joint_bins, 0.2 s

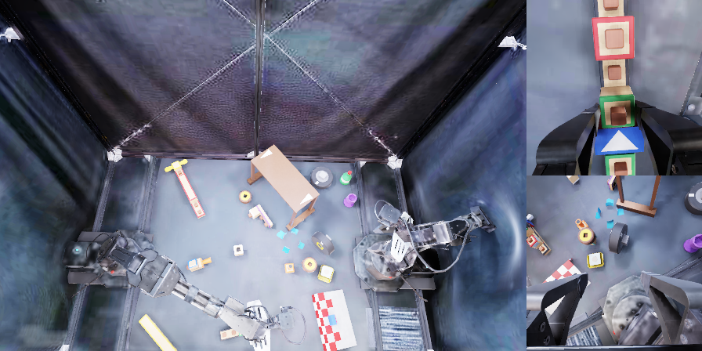R joints 22 -72 43 -17 92 49, 24 -364 254, 12 52 -85, 86 -48 -17, 61. L joints -25 38 -20 7 64 -43, -217 -29 41, 4 -17 -98, -97 -23 0, 31. Camera -228 6 1245, 42 -3 -91, 1 -100 3

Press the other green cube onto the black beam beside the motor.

128 128 128 128 128 128 255 128 128 130 128 127 128 239
